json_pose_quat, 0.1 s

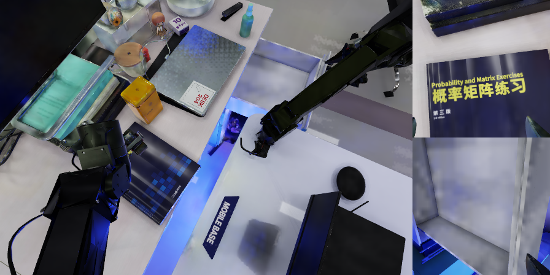R -121 -646 229, 66 4 -75, -75 -2 -66, 87. L 331 -9 345, 55 -12 -82, -22 -97 -1, 86. Camera 70 -10 823, 16 -31 -94, -89 -46 0
{"right": {"position": [-0.121, -0.646, 0.229], "rotation": [0.259, -0.673, 0.650, -0.238], "gripper": 0.087}, "left": {"position": [0.331, -0.009, 0.345], "rotation": [0.030, 0.949, -0.109, 0.296], "gripper": 0.086}}

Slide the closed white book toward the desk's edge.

{"right": {"position": [-0.121, -0.645, 0.231], "rotation": [0.260, -0.671, 0.652, -0.236]}, "left": {"position": [0.333, -0.009, 0.344], "rotation": [0.030, 0.949, -0.109, 0.295], "gripper": 0.087}}
